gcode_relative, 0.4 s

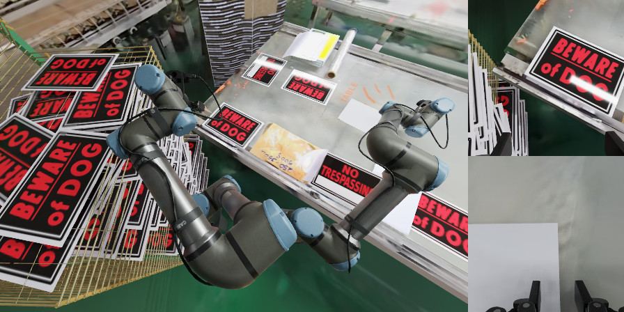R 675 -898 44, 35 -22 -91, -53 -85 0, 36. L 375 295 410, 47 -1 -88, 1 -100 2, 88. Camera -110 9 983, 44 11 -89, 13 -99 -6

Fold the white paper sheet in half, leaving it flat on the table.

T1 G91 G1 X-1.2 Y2.1 Z-7.4 A0.0 B0.0 C0.0 S36.2
